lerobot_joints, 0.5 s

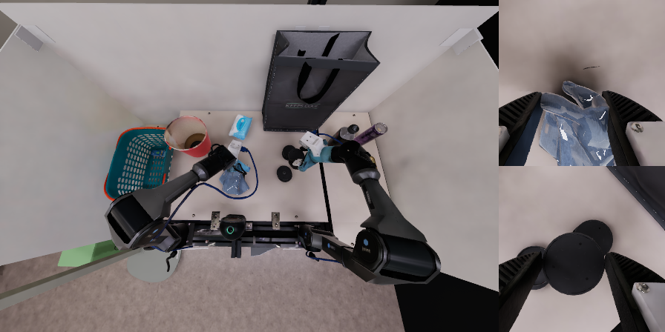R joints -11 89 -57 32 52 -75, 339 -242 92, 31 37 -88, 75 -67 -2, 74. L joints -42 105 -72 7 53 -27, 298 51 35, 16 -4 -99, -31 -95 -1, 67. Camera 110 -25 690, 28 0 -96, 1 -100 0
{"right_j1.pos": -10.7, "right_j2.pos": 88.9, "right_j3.pos": -57.0, "right_j4.pos": 32.0, "right_j5.pos": 52.1, "right_j6.pos": -75.0, "right_grip.pos": 78, "left_j1.pos": -41.7, "left_j2.pos": 105.4, "left_j3.pos": -72.1, "left_j4.pos": 6.6, "left_j5.pos": 53.0, "left_j6.pos": -27.2, "left_grip.pos": 70}

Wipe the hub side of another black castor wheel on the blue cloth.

{"right_j1.pos": 4.5, "right_j2.pos": 88.1, "right_j3.pos": -55.3, "right_j4.pos": 30.2, "right_j5.pos": 48.6, "right_j6.pos": -69.8, "right_grip.pos": 59, "left_j1.pos": -41.7, "left_j2.pos": 105.5, "left_j3.pos": -72.1, "left_j4.pos": 5.6, "left_j5.pos": 53.5, "left_j6.pos": -25.2, "left_grip.pos": 99}
